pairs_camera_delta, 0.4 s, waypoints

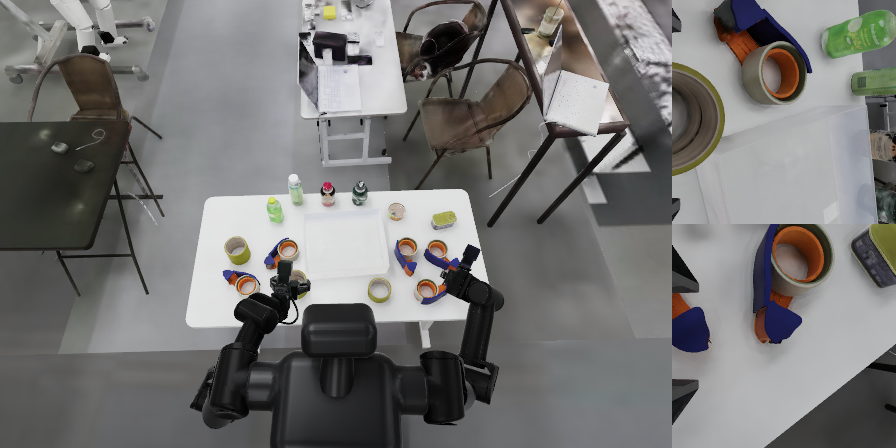R 442 210 1444, 20 12 97, 88 42 -23, 65. L -161 206 1457, 11 -27 96, 99 10 -8, 107. Camera 1474, -2 -49 -87

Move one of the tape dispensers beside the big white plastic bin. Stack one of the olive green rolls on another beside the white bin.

R: position x=+6 y=-8 z=+11 rotation rx=-4.0 ry=-0.3 rz=+1.4 grip=-1 | L: position x=+1 y=+0 z=+0
